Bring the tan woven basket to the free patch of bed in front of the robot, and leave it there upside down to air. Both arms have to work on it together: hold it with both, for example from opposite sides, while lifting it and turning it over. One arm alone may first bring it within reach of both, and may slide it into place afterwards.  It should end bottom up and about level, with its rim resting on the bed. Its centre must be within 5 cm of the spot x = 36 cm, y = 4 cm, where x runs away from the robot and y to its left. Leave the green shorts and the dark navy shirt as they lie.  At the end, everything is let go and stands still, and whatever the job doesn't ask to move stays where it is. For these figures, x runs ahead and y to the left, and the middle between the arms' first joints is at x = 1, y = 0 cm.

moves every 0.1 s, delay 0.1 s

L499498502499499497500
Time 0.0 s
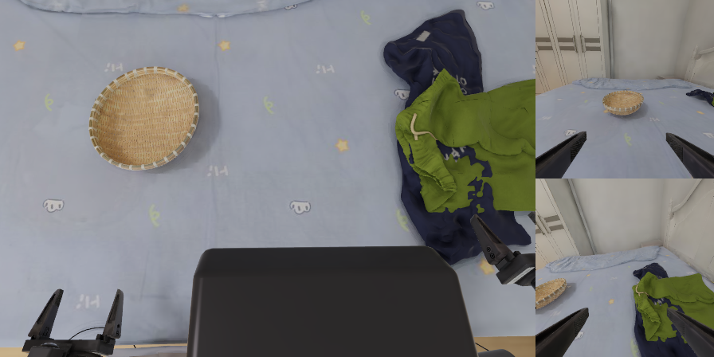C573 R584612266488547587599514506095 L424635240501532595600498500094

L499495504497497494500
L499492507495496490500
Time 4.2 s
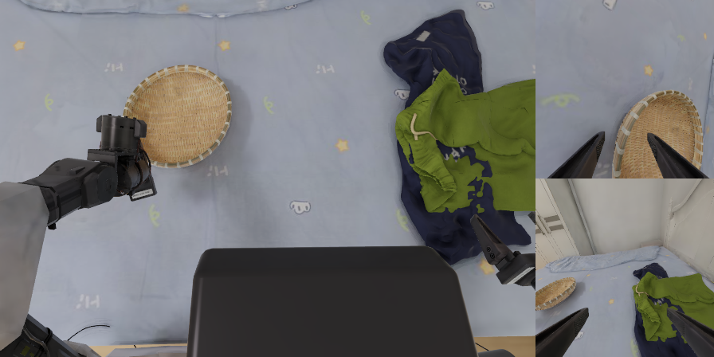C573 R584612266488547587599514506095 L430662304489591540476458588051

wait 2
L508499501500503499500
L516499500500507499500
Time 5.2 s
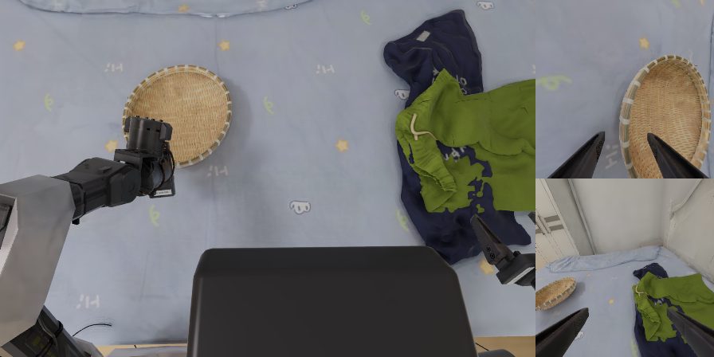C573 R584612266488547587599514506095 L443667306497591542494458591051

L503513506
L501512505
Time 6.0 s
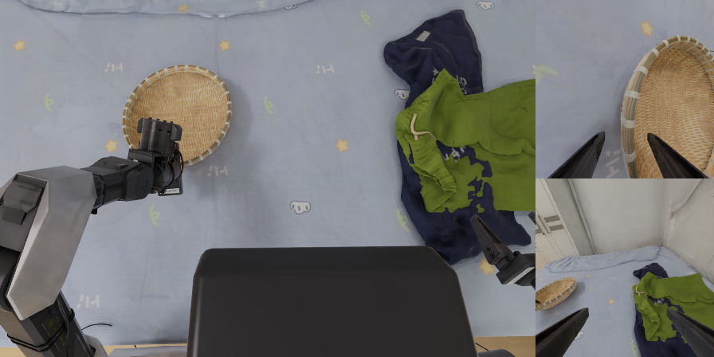C573 R584612266488547587599514506095 L444673309498591542496458591051

L499506503
L499503502500500500494
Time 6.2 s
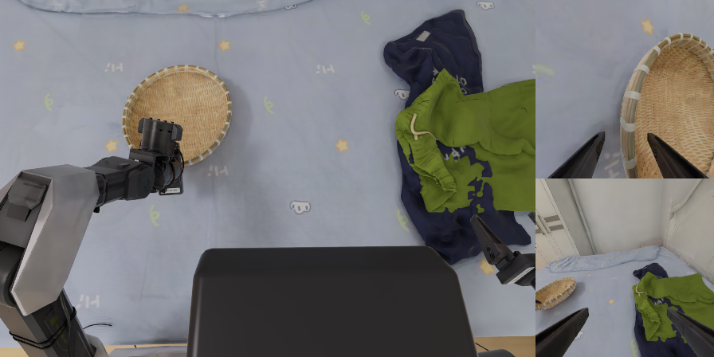C573 R584612266488547587599514506095 L444675309498591542496458591051

L500501501500500500494
L500499502500500500488
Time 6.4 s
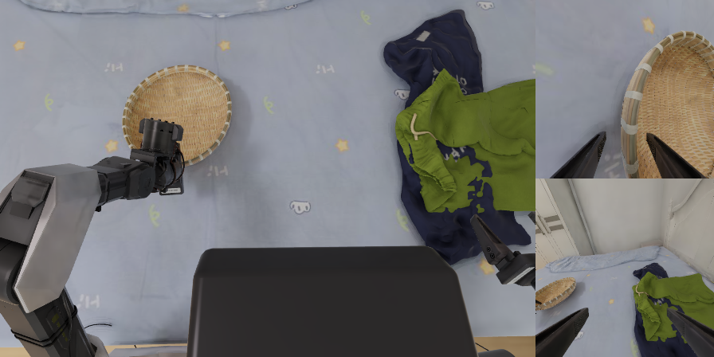C573 R584612266488547587599514506095 L444675309498591541496458591046

L499500501500500500488
L499500501501500500488
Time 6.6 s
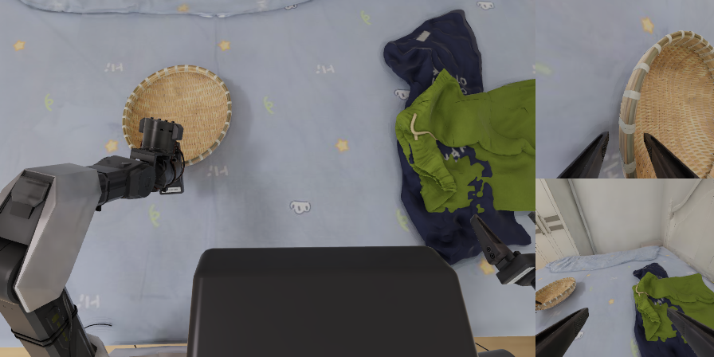C573 R584612266488547587599514506095 L444675310498591542495458591036

L499500500500500500488
L499500499500500500488
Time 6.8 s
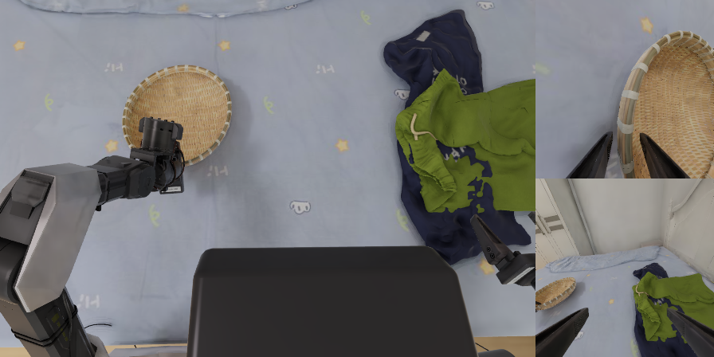C573 R584612266488547587599514506095 L444675310498591542495458590028

L500500500500500500488
L500500500500500500488
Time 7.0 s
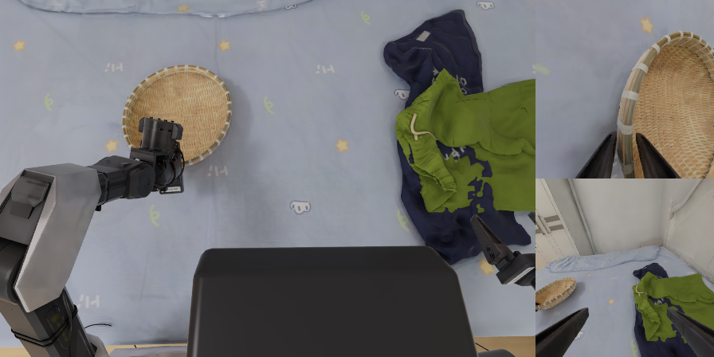C573 R584612266488547587599514506095 L444675310498591542495458591020

L500500500500500500489
L500499501500500500490
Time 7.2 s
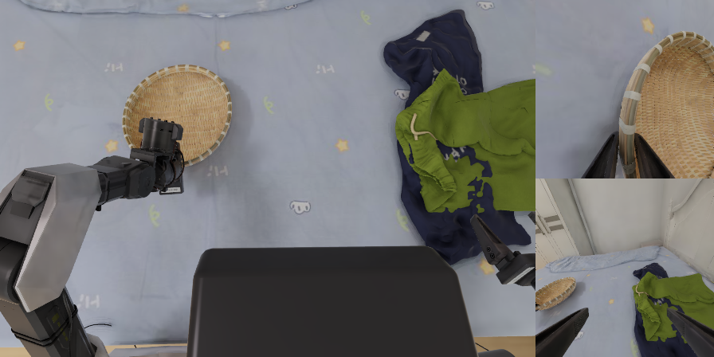C573 R584612266488547587599514506095 L444676309498591541496459591016

L501498502501500500491
L500497503501500499492
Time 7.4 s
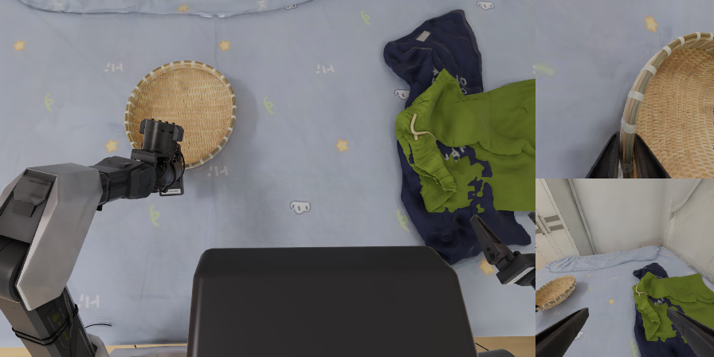C573 R584612266488547587599514506095 L444676309498592540496460592013

L500497503501500500493
L500497502501500500495
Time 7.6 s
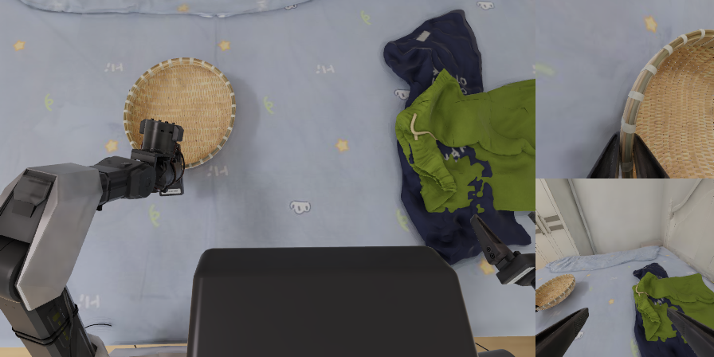C573 R584612266488547587599514506095 L444676309498591540496459591013

L501498501501500500495
L500499501501500500504
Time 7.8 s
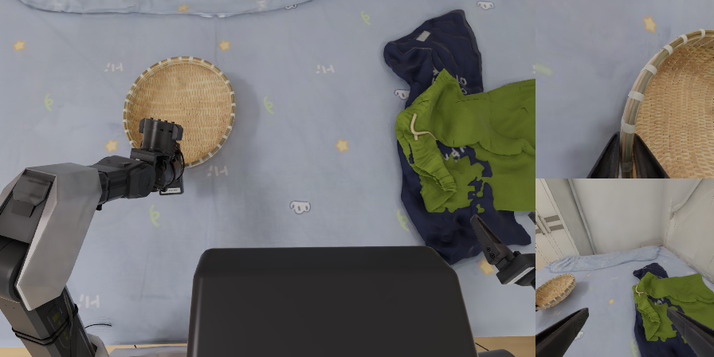C573 R584612266488547587599514506095 L444676309498591541496459591013

hold
hold
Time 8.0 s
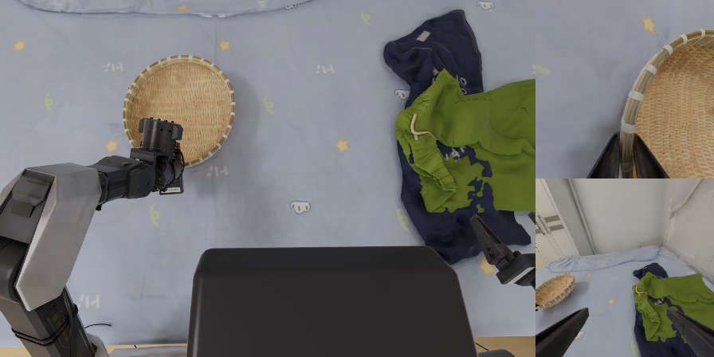C573 R584612266488547587599514506095 L444675310498591541496458591013

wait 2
L503499493
L506499487
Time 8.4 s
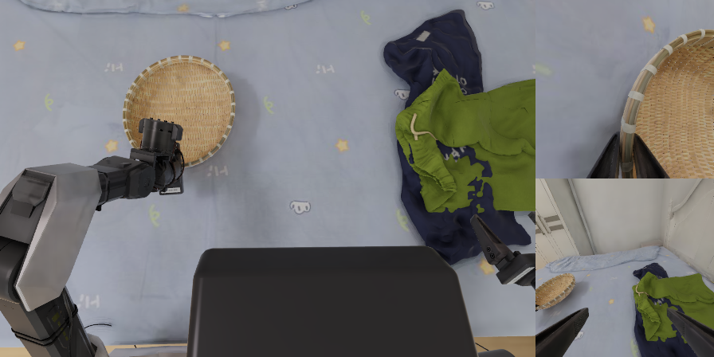C573 R584612266488547587599514506095 L444675309498591542496458591013

L510498478
L512497474
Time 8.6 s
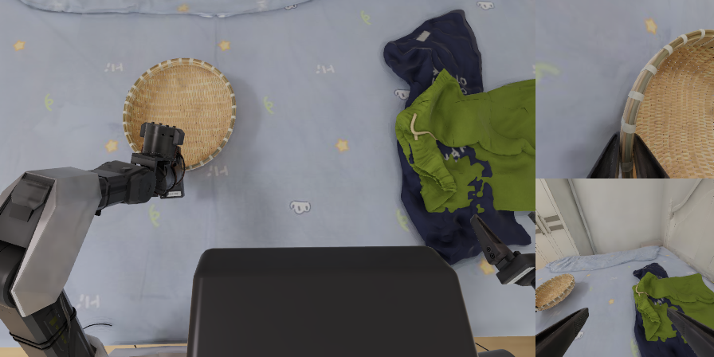C573 R584612266488547587599514506095 L445675305498591541496458591013

L514497472
L513498473
